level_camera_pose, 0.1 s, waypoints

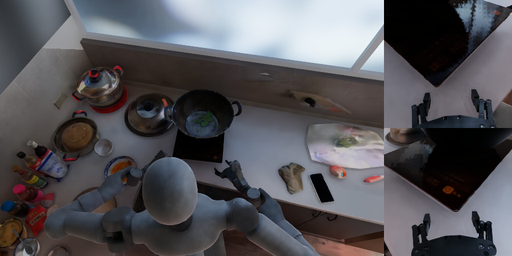R 135 1193 491, -51 36 78, 83 -2 56, 70. L -142 1200 516, 66 54 52, 62 1 -79, 69. Camera 1235, -2 85 53, 100 3 0
R534798373449536578583498556070 L464800379566554552562501421069

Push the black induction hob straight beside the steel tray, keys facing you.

R540800372445537575581498559070 L468803382566554552561501421070
